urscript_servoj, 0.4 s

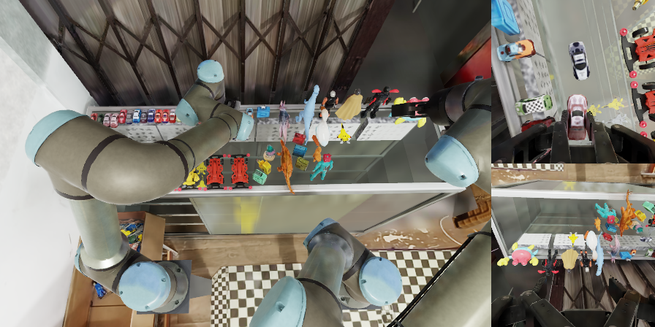R joints 45 -126 110 -96 -71 -41, 379 -368 436, 48 0 -88, -1 100 -1, 87. L joints 61 -65 104 -130 -90 -105, 577 139 57, 1 0 -100, -97 23 -1, 28. Camera -13 55 1033, 40 -2 -92, -2 -100 1
servoj([0.7894, -2.2022, 1.9179, -1.6751, -1.2305, -0.7159]) # right
rq_move(1) # right
servoj([1.0688, -1.1380, 1.8126, -2.2616, -1.5697, -1.8325]) # left
rq_move(174) # left

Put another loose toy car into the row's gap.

servoj([1.0598, -1.0760, 1.7143, -2.2224, -1.5727, -1.4088]) # left
rq_move(179) # left
